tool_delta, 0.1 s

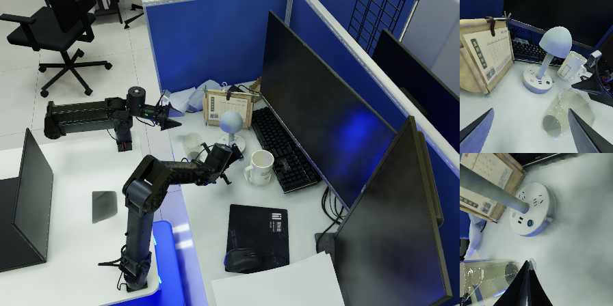R -39 1003 797, 11 62 78, 52 63 -58, 0. L -195 955 958, 97 22 -8, 0 -37 -93, 89. Camera 1075, 0 77 64, 100 0 0

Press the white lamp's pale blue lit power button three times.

R500498501501500500500
